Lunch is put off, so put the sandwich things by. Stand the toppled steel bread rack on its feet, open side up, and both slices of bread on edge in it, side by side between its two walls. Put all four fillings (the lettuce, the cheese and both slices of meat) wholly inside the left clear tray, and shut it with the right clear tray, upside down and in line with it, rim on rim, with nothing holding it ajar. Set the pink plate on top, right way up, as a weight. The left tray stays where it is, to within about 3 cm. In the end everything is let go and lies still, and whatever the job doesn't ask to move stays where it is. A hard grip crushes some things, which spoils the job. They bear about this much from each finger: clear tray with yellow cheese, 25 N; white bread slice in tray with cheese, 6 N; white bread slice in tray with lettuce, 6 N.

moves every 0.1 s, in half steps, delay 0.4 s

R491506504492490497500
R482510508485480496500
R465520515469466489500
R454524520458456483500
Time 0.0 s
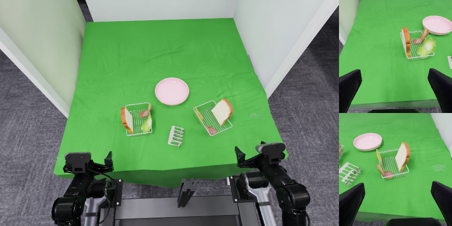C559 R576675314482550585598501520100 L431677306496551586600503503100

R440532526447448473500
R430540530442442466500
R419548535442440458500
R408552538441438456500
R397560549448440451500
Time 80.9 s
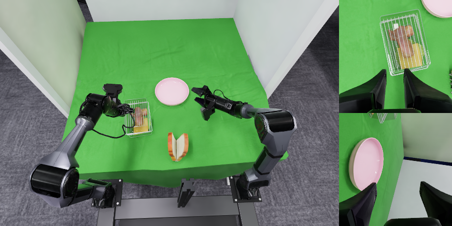C559 R533693388426527561474404510064 L446685356504591541600500491025

R512504502
R509504500
R509504500
R509504500
R509506500
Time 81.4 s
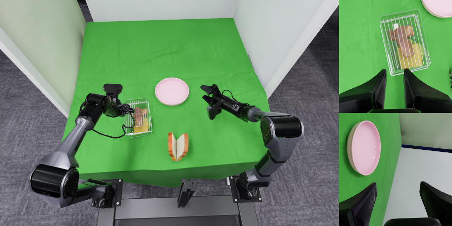C559 R539691389430524568475404510064 L446685356504591541600500491025

R507506501
R505504502
R503504501
hold
hold
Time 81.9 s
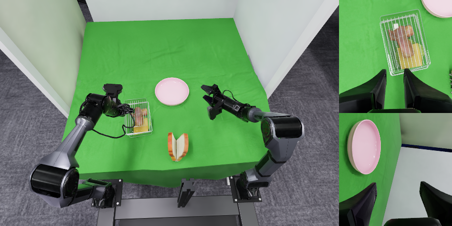C559 R540691389431525568475404510064 L446685356504591541600500491025

hold
hold
hold
L512504508500510504505
L525508517500522509505
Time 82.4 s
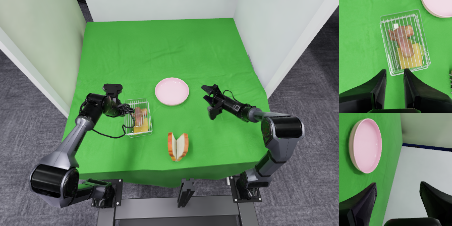C559 R540691389432525568475404510064 L446685356504591541600500491025

L548512536499542518500
L566514547500560524500
L584518562502576530500
L596524570504586533500
L605526576507590536500
L611526578509592535500
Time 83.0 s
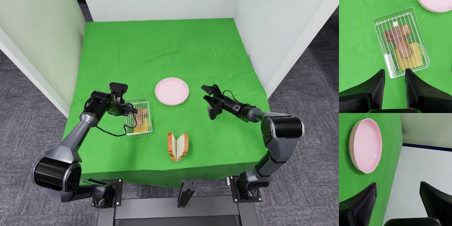C559 R541691389432525568475404510064 L450687359504592539597505478029

L613526579513592536500
L614524581515592535500
L613540579515590535500
L611556578515588535500
L591580563508574534500
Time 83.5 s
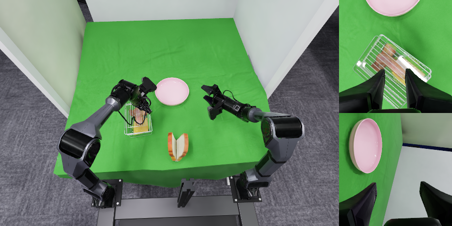C559 R541691389432525568475404510064 L470694374507593537565524428029

L572598549502560530500
L550594535497542523500
L540584526497532519500
L530560518498522512500
L523542514500516509500
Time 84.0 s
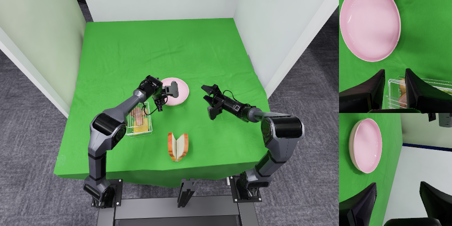C559 R541691389432525568475404510064 L491707389509592538507537407029

L515518509502510504500
L511502504503506501500
L507492501
L507490501
L506490499
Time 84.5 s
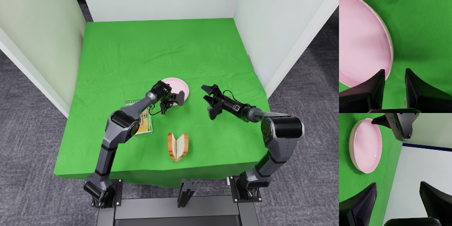C559 R541691389432525568475404510064 L497724393505594533485533407029

L506490499
L504492500
L504492500
L503492501
L501492502
L501492502
L501494502
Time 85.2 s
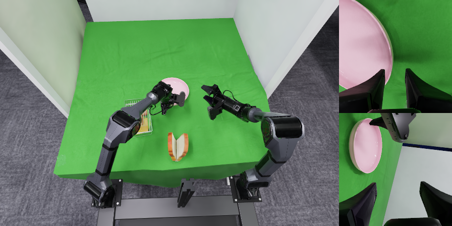C559 R541691389432525568475404510064 L498725393506594533484533407029

L501496502
hold
hold
hold
hold
L502514505
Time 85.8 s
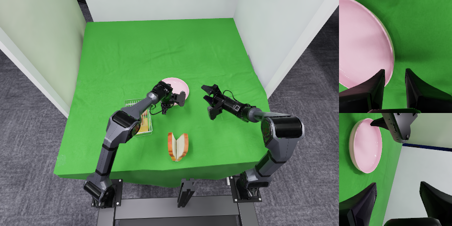C559 R541691389432525568475404510064 L498724394506594534483534408029

L506528513
L508546518
L509562520500500500500
L503562516
L501554513
L500536509
L498522505
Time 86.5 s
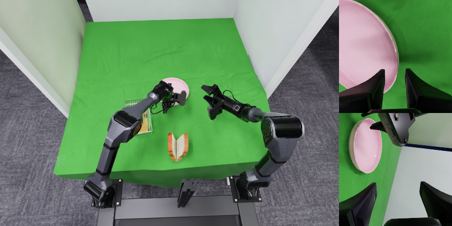C559 R541691389432525568475404510064 L500726396507593535483536408029

L496516502
L496514502
L496514502
L496516500
L496514500
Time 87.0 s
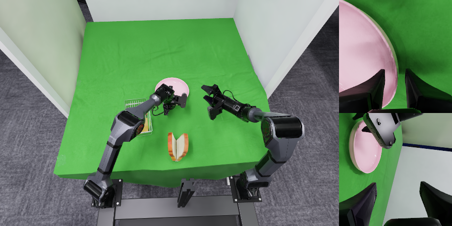C559 R541691389432525568475404510064 L501732398507593535483536408029

L496510500
L496506500
L496504500
hold
hold
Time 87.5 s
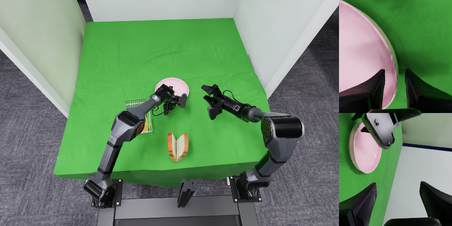C559 R541691389432525568475404510064 L501734398507593535483536408029

hold
hold
L499502498498500501471
L499500498500500500471
L499500498500500500484
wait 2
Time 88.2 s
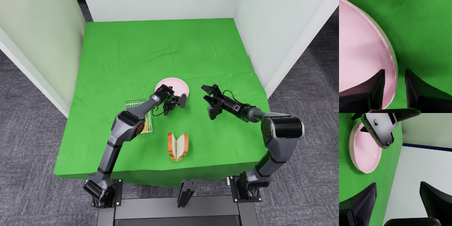C559 R541691389432525568475404510064 L501734398507593535483535408016

hold
L499478498
L501458497
L498426496
L502392499
L507364506
L509354507507502495496
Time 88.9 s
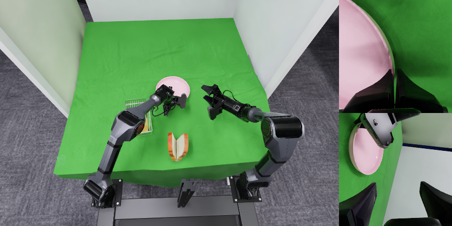C559 R541691389432525568475404510064 L500734397506594534483534408005

L502358495505502496496
L494364485
L472400462
L456430445
L439462431
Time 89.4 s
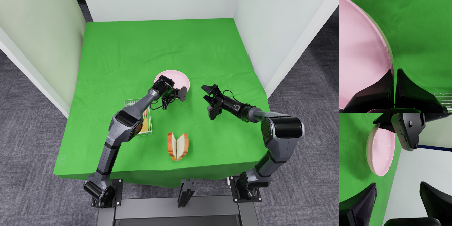C559 R541691389432525568475404510064 L499717398504594534483534408005

L431480427504500494496
L428486425504500494496
L427486423506500493496
L426484421506502493496
L424484422508502494496
